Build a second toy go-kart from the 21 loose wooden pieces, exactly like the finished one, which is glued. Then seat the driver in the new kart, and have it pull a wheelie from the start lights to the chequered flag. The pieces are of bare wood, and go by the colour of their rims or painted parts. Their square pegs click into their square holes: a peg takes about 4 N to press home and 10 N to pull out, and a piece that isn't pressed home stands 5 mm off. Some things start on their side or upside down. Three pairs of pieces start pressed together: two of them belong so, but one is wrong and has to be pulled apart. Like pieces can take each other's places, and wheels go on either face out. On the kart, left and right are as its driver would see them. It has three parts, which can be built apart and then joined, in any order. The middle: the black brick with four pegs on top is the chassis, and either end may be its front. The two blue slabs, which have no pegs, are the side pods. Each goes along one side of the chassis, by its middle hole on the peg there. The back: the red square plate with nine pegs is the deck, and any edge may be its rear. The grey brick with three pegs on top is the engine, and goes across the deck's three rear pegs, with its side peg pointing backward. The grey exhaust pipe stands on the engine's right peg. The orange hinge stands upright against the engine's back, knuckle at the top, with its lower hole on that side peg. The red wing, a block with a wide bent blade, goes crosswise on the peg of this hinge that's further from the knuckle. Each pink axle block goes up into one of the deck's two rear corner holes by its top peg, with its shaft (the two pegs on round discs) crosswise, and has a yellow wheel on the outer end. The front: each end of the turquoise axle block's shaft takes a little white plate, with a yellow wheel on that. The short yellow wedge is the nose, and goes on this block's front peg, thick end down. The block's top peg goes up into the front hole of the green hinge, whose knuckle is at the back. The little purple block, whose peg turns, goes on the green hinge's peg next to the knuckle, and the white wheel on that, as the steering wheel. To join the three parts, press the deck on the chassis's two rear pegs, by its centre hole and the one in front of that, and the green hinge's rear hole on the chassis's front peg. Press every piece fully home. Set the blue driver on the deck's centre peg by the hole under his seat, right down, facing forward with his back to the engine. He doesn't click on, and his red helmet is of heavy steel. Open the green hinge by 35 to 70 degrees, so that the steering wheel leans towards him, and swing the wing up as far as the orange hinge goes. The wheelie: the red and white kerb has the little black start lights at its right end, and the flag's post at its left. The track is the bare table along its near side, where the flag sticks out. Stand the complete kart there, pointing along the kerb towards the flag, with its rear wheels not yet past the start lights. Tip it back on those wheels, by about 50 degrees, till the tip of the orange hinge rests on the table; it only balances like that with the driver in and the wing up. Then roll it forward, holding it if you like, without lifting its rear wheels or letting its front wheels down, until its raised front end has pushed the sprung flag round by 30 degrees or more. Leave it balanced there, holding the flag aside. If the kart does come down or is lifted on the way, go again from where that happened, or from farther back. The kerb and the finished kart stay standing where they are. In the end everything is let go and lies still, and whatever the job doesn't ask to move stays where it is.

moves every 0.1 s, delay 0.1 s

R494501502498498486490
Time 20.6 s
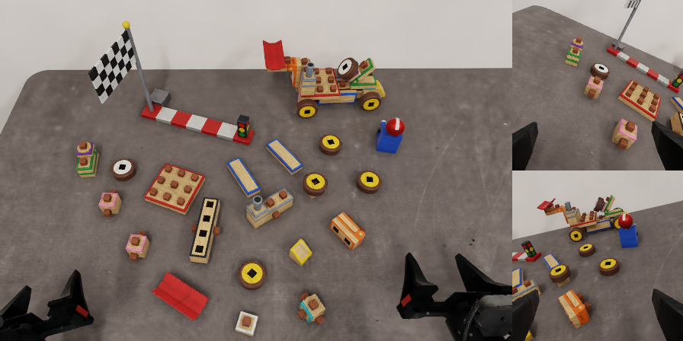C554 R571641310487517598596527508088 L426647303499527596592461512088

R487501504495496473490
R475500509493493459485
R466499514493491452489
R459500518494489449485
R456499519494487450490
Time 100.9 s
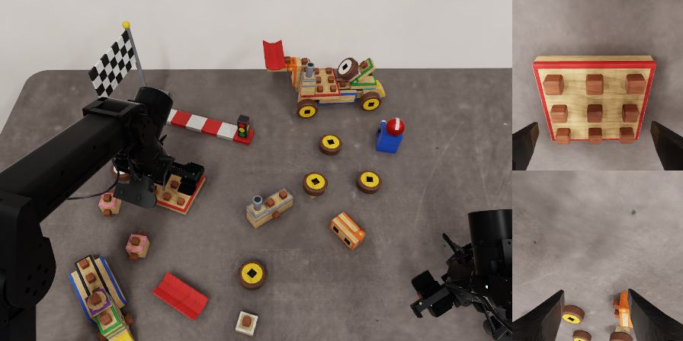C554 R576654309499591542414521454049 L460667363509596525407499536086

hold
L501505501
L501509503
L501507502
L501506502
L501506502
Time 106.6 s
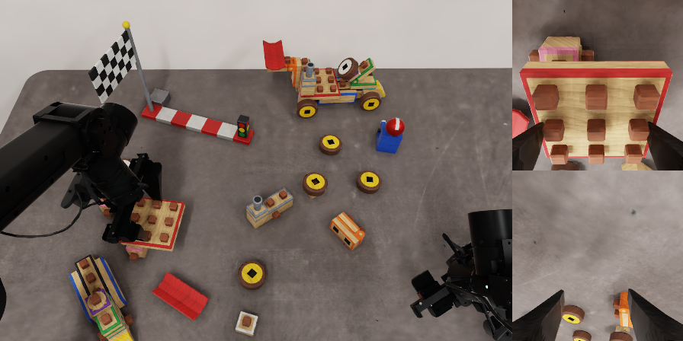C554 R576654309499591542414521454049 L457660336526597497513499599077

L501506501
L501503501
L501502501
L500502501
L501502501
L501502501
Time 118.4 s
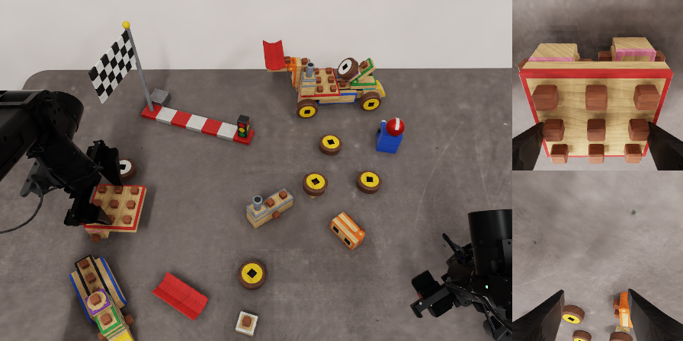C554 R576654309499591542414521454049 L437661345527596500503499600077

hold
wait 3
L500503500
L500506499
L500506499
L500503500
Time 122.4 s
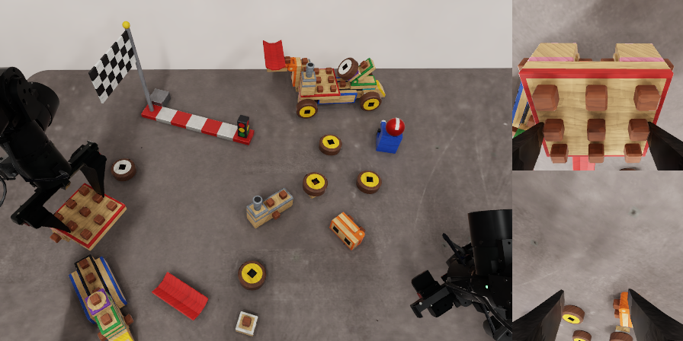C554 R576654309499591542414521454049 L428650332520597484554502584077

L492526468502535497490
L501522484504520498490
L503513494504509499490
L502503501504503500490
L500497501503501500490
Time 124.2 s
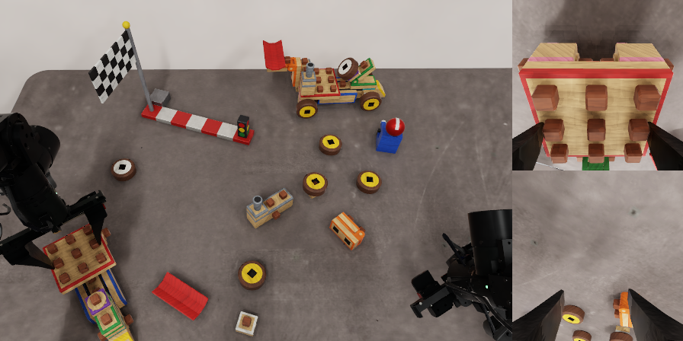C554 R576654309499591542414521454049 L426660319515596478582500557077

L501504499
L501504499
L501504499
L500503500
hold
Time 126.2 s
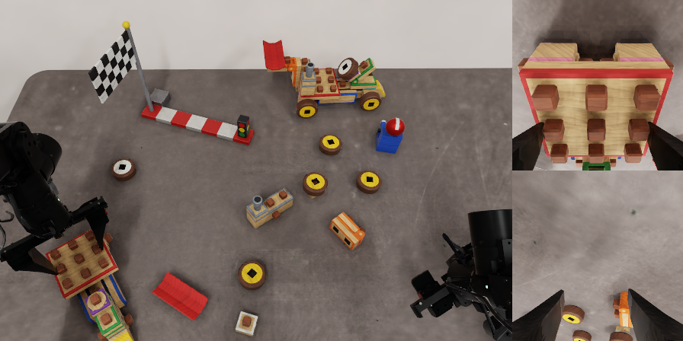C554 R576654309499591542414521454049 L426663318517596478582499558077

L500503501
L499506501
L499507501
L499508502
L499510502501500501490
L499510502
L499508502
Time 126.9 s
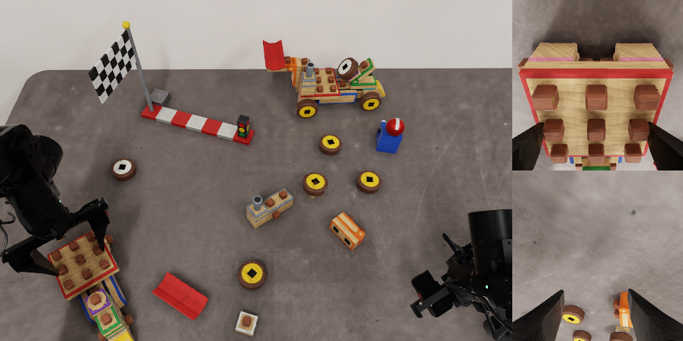C554 R576654309499591542414521454049 L426665318517596478582499558077

L499506502
L499506502
L499506502
L499506502
L499506502
L499506502
L499506502
L499506502
L499506502
L499506502
L499506502
L499506502
L499503501
L500500500500500500490
L500500500500500500514
L500501501500500500511
L499501501500500500508
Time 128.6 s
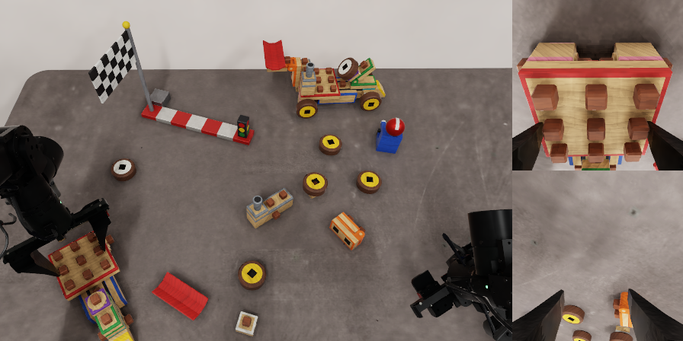C554 R576654309499591542414521454049 L426665318518596478581498558082

L498501500
L498501499
L498501499
L498501500
L498501500
L497493501
L495485504
L497473518501492500500
L499467529502484499500
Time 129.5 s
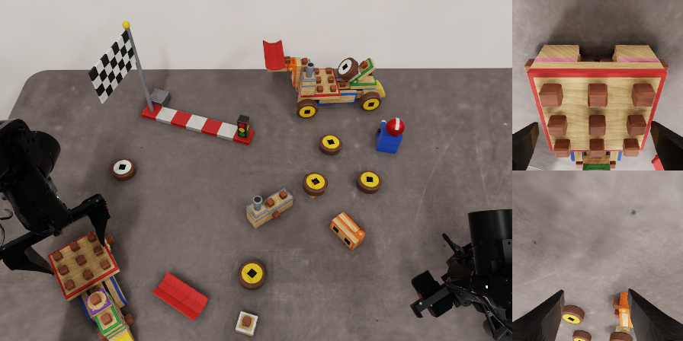C554 R576654309499591542414521454049 L425661320516596478581499559086

L503473544503469497500
L506480554503457494500
L508491561502450491492
L509497563501447489492
L510507564499446486486
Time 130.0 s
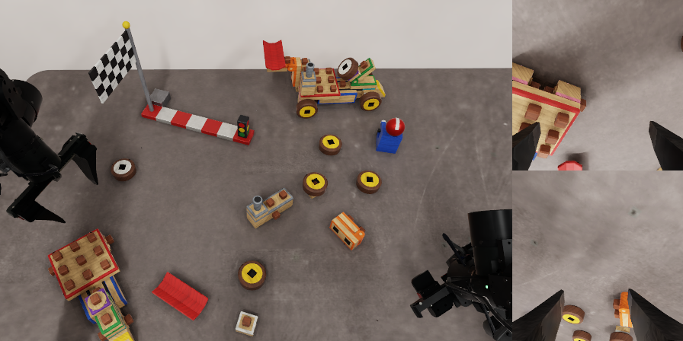C554 R576654309499591542414521454049 L424653342526596494545493589084

L510513564498446483490
L511524560496451481495
L512531556496455481500
L511527536497472486500
L510520520499486492500
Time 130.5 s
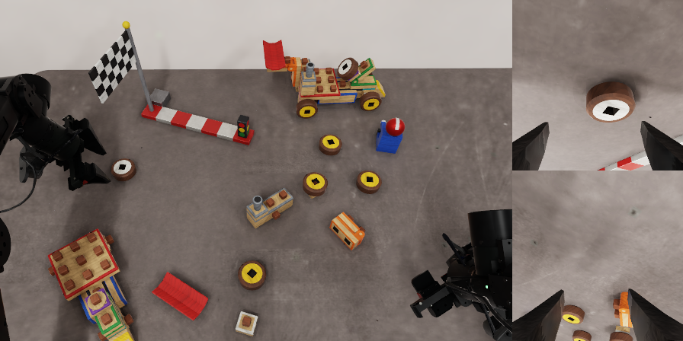C554 R576654309499591542414521454049 L427665372542589520462497593070

L508508507500495496500
L507502504501498497500
L505498502
L505497502
L504496501
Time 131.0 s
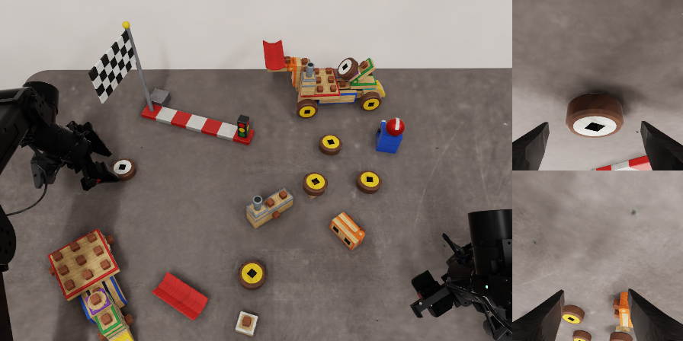C554 R576654309499591542414521454049 L428670375543587523454500589070

L504496501
L504497501
L503498501
L502498500
hold
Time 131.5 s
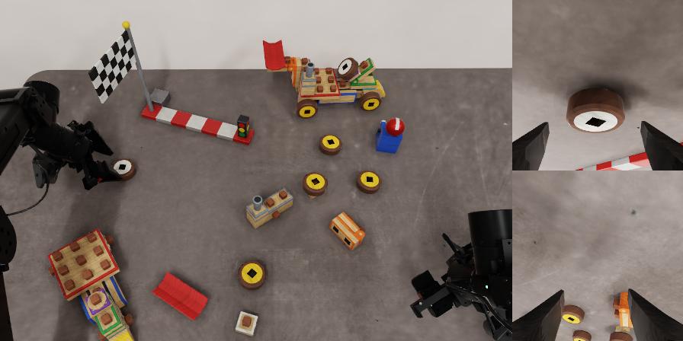C554 R576654309499591542414521454049 L429669375545586523454500589070

hold
hold
hold
L502506501
L504510502
L504509502
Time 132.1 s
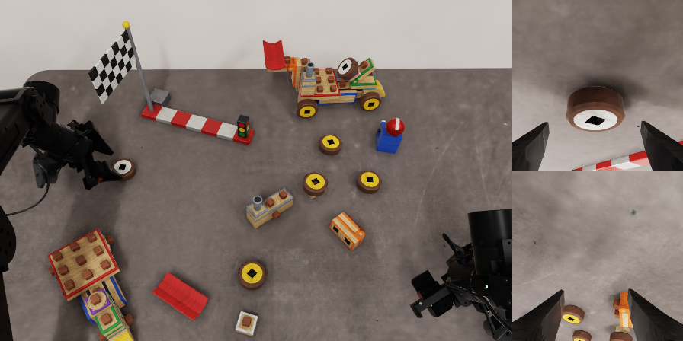C554 R576654309499591542414521454049 L429670375545586524454499589070

L503510501
L503510501
L503511502
L504511502
L502508501
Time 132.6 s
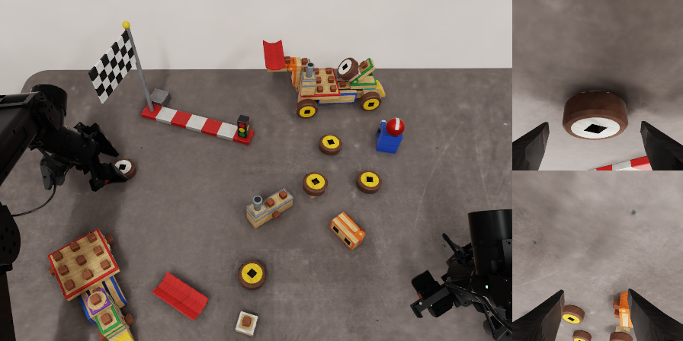C554 R576654309499591542414521454049 L431673376545586524454499589070

L502508501
L502509501
L501509501
L500507500
L499505500499501501489
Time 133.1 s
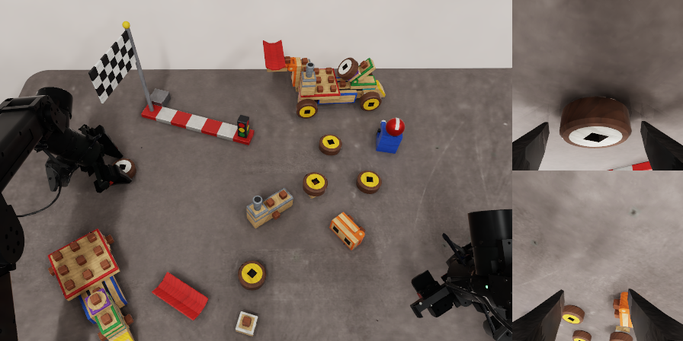C554 R576654309499591542414521454049 L432675377545586524454499589070

L499504499499501501489
L499504499499501501494
L499503500
L499502500
hold
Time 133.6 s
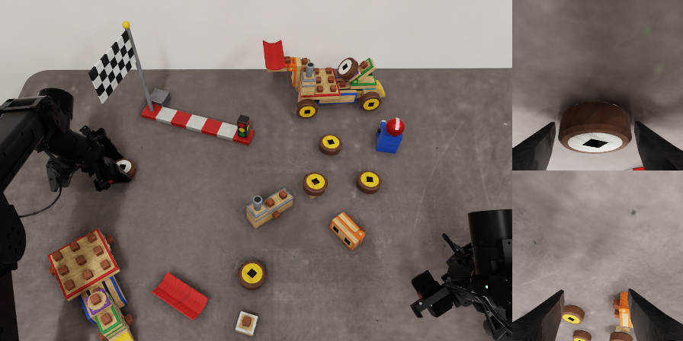C554 R576654309499591542414521454049 L432676377545586523454500589060

L500501500500500500478
L500500500500500500478
L500500500500500500488
L500501500500500500488
L500500500500500500488
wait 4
L500492500
L500484500
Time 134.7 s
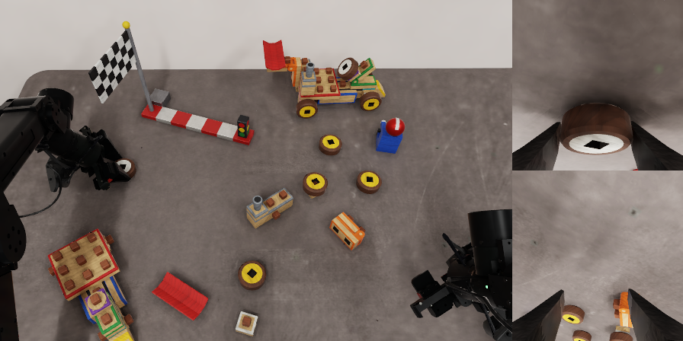C554 R576654309499591542414521454049 L432676377545587523455500589052

L501471495500497500490
L501461489500494500490
L502457473500490501490
L503461458499487501490
L503471458499488500490
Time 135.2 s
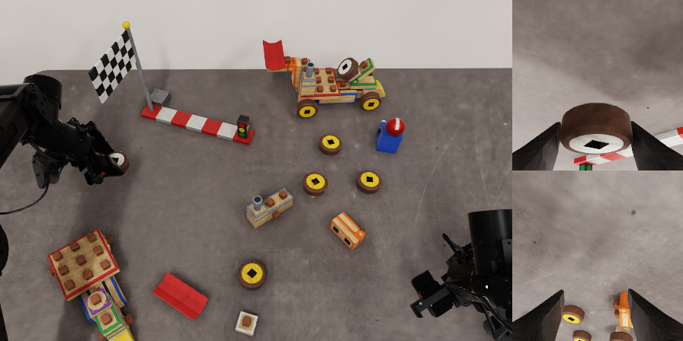C554 R576654309499591542414521454049 L433661369542587525448500585052

L502478466501489500490
L501483469501490500490
L501487480501493500490
L502487479501494499490
L502488472500493499490
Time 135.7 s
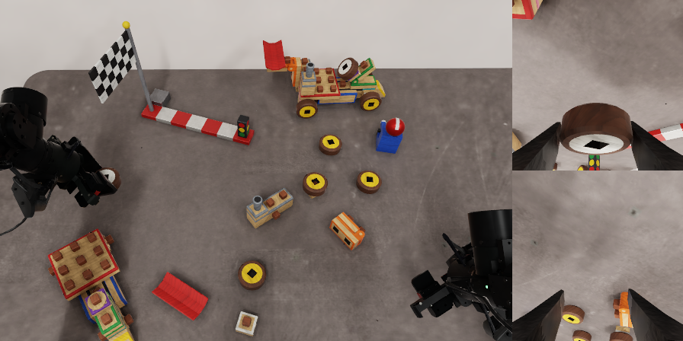C554 R576654309499591542414521454049 L435653353537588530437500577052

L502485466500491500490
L502488478501493500490
L501490477501493500490
L501490471501493499490
L502487465501492499490
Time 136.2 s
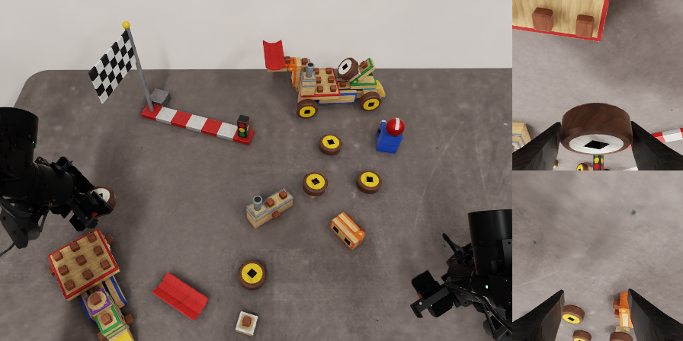C554 R576654309499591542414521454049 L436648339534588533429501571052

L502490477501494499490
L502492476500493499490
L502493469500492499490
L503491463501491499490
L502493475501493499490
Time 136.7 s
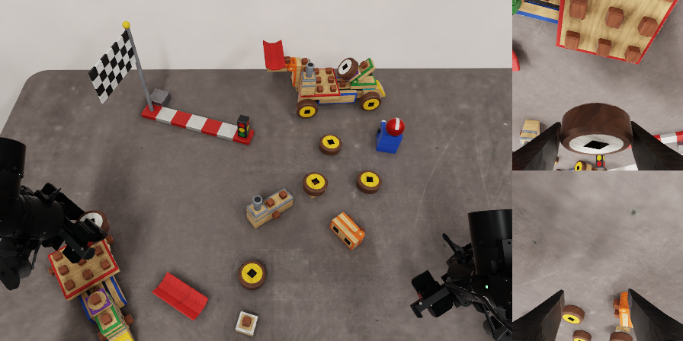C554 R576654309499591542414521454049 L437644324530588537422501563052

L501495474500492499490
L502497468500491499490
L503496463500490499490
L501497474500493499490
L500504480500493499490
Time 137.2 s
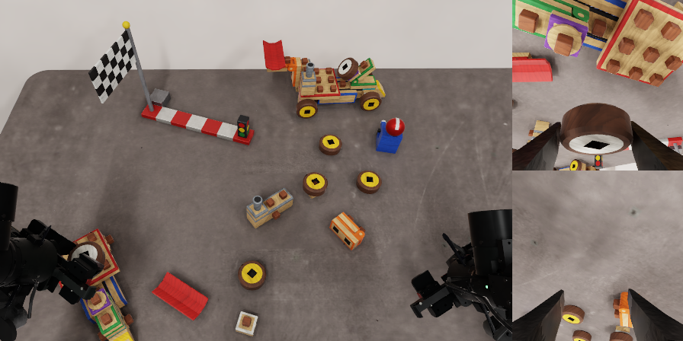C554 R576654309499591542414521454049 L439642309526587541416500554052

L501510482501492499490
L501510483501492499490
L501506488502493498490
L501504491502495498490
L501503493502496499490
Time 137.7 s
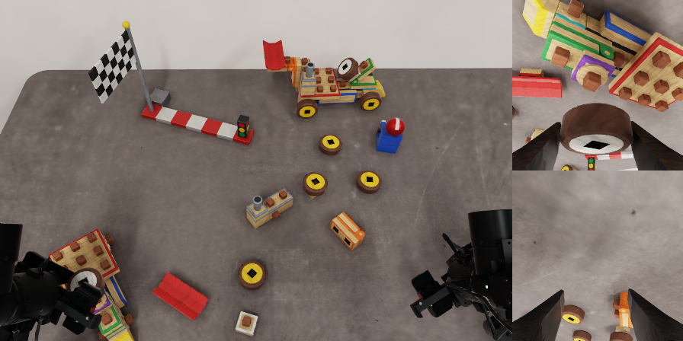C554 R576654309499591542414521454049 L440646301523587543411501545052

L500501497502497499490
L500502499502498499490
L500504501
L500505501
L501505501
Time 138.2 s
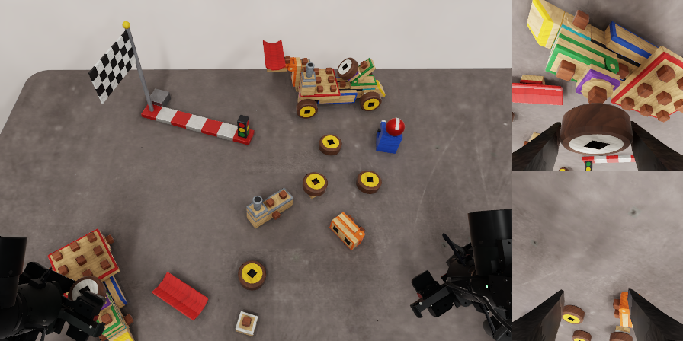C554 R576654309499591542414521454049 L440649299522587544410501543052

L501504501
hold
L500498502
L500498501
L500498501
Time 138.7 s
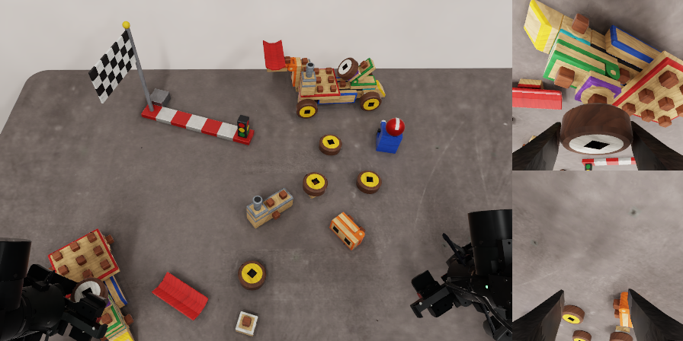C554 R576654309499591542414521454049 L440651299522587544410501543052

L500498501
L500498501
hold
hold
hold
hold
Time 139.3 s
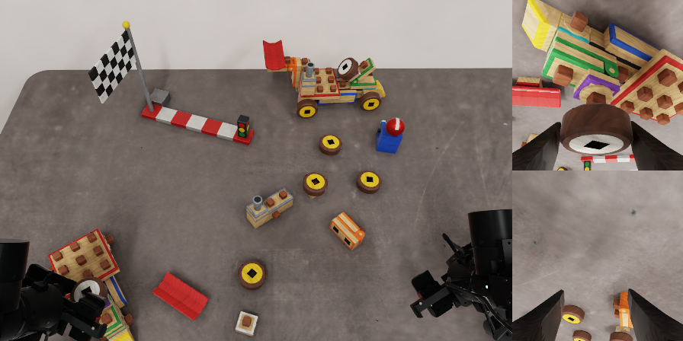C554 R576654309499591542414521454049 L440651300522587545409501542052

L501502501500499500490
L501505501501498500490
L501505501
L500504501501498500490
L500502502
hold
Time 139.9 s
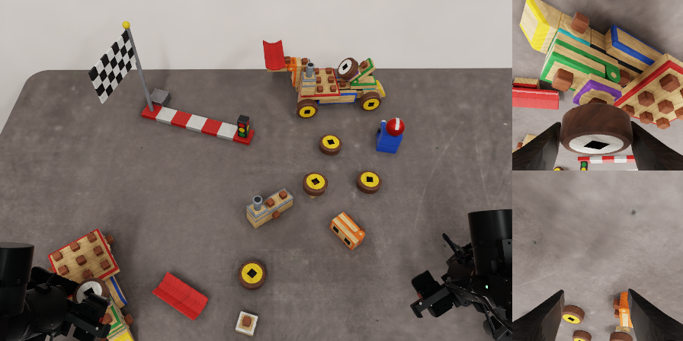C554 R576654309499591542414521454049 L440652300521586546408501540052

hold
hold
hold
L500501499499501501490
L500501499
L500503499
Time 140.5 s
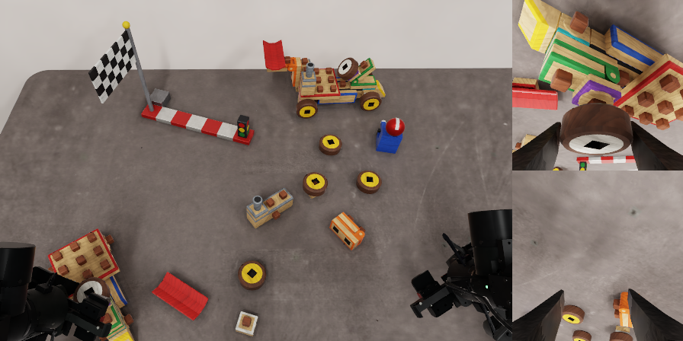C554 R576654309499591542414521454049 L440653300521586546408501540052

L500505499
L500504499
hold
hold
hold
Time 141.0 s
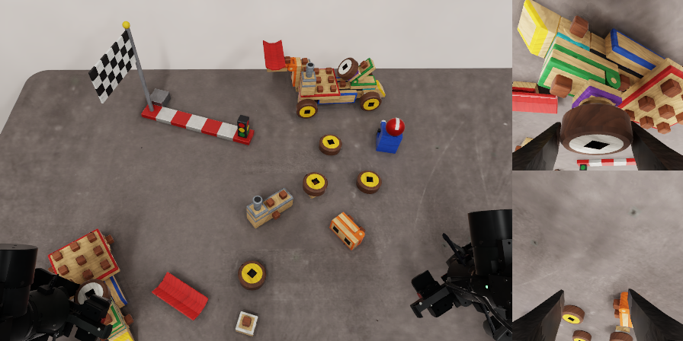C554 R576654309499591542414521454049 L440654300521586546408501540052

L500503499
L500506498499500501490
L500507498
L499508497498500500490
L499510496497499500490
L499508496497499500490
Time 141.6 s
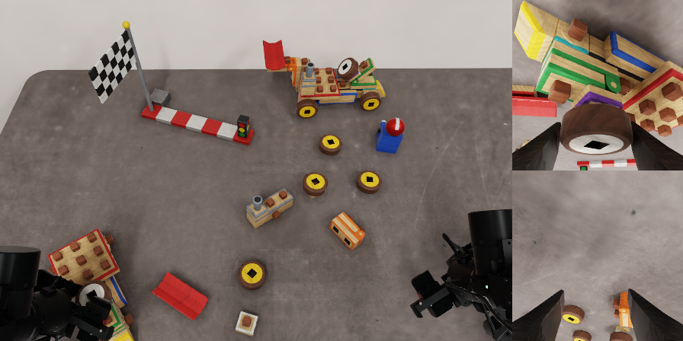C554 R576654309499591542414521454049 L440656300520586547408500540052

L499506496497499500490
L499505496
L499505496
L499505496
L499505496
L499505496
L499504497
L499504497
L499504497
L499505497
L499504497
L499504497
L499504497
L499504497
L499505497
L500502499499500500490
L500500500
L500500500500500500519
L500501499500500500519
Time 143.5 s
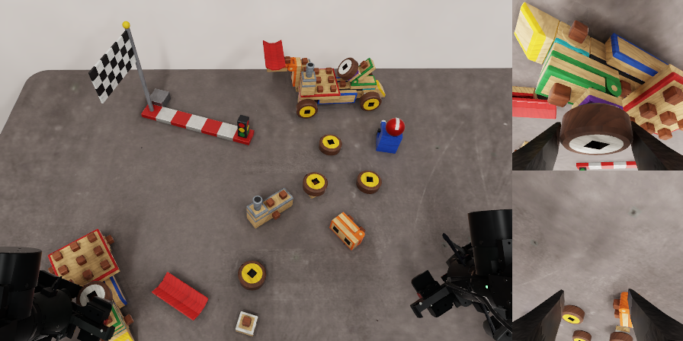C554 R576654309499591542414521454049 L440656300520587546408500540054

L500500500500500500513
L500497502
L501497502
L501496502
L500497502
L500497502
L500497502
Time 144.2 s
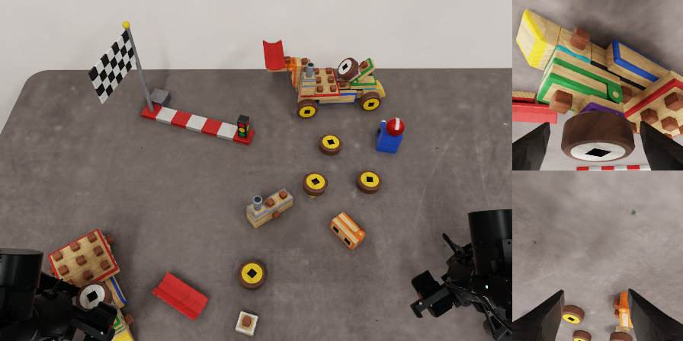C554 R576654309499591542414521454049 L440657299520587545408500540069

L498491498
L496486494
L494479488
L494475484
L513474496498508500500
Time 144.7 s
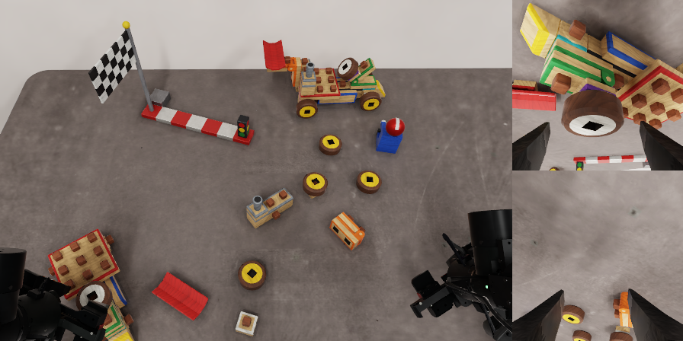C554 R576654309499591542414521454049 L438650297519586547408500538069

L532475510498514500500
L536485519499513500495
L532494521499508501495
L530498522499506501500
L520498516500504500500
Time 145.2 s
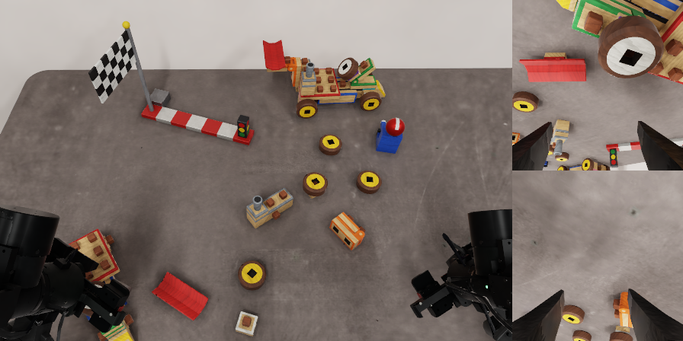C554 R576654309499591542414521454049 L451642304527587541416500554065

L520499516501504500494
L525501518500505500494
L531501524501506499500
L521501516501504500500
L521501516501504500495
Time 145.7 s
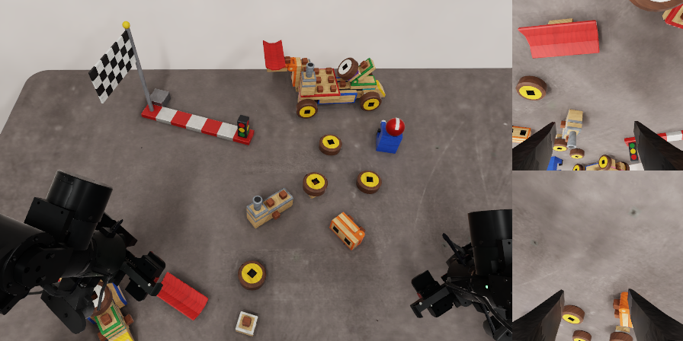C554 R576654309499591542414521454049 L463642313530588538421501561060

L525502519500505500495
L530504523500506500500
L521503515500504500500
L521504515501504500494
L526505519501506500494
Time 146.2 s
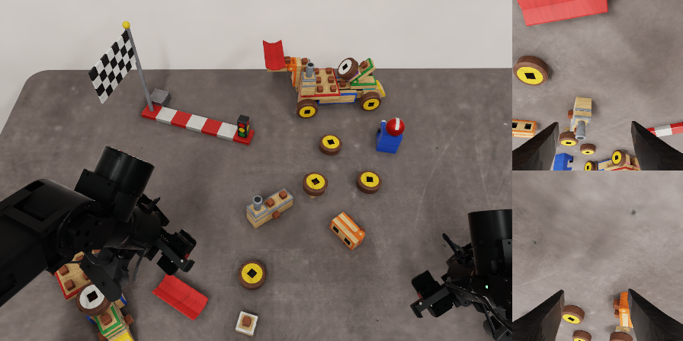C554 R576654309499591542414521454049 L473643322533587536425500567054

L531507523501507500500
L521505515500505500500
L520507514500505500500
L525509517500507500500
L531512520500508499500
